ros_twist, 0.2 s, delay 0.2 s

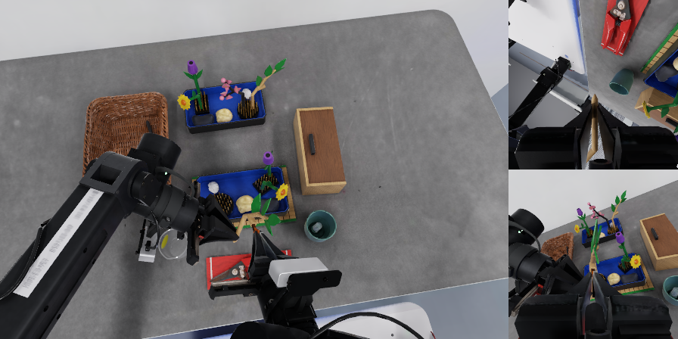R 237 -19 261, 88 15 -45, -3 -93 -37, 2. L 261 21 187, -35 -73 -58, 86 0 -51, 7. Camera 161 0 743, 36 -5 -93, -13 -99 0

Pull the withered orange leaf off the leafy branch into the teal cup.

right_twist: {linear: {x: -0.028, y: -0.009, z: 0.013}, angular: {x: 0.00, y: 0.00, z: 0.00}}
right_gripper: {position: 0.000}
left_twist: {linear: {x: 0.001, y: 0.002, z: 0.001}, angular: {x: -0.01, y: 0.01, z: 0.02}}
left_gripper: {position: 0.000}
